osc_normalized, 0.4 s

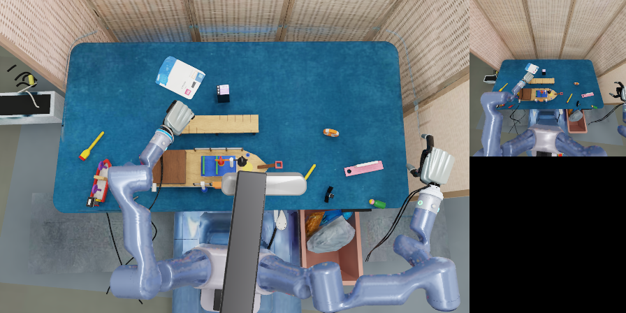R 399 -550 299, 48 39 -78, 87 -24 42, 91, tips -38 60 138, -35 168 131, -28 83 92, -42 84 79, -72 97 93. L 514 237 137, 17 19 -97, 77 -63 1, 20, tips 16 82 123, 13 126 124, 15 85 84, 29 85 71, 58 99 87. Camera 167 9 1422, 17 1 -99, 6 -100 0

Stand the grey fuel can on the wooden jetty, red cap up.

[0.000, 0.000, 0.000, 0.000, 0.000, 0.000, -1.00, 0.000, 0.000, 0.000, 0.000, 0.000, 0.000, 0.000, 0.000, 0.000, 0.000, 0.000, 0.000, 0.000, 0.000, 0.000, 0.013, -0.012, -0.187, 0.004, -0.008, -0.031, 1.00, 0.000, 0.000, 0.000, 0.000, 0.000, 0.000, 0.000, 0.000, 0.000, 0.000, 0.000, 0.000, 0.000, 0.000, 0.000]
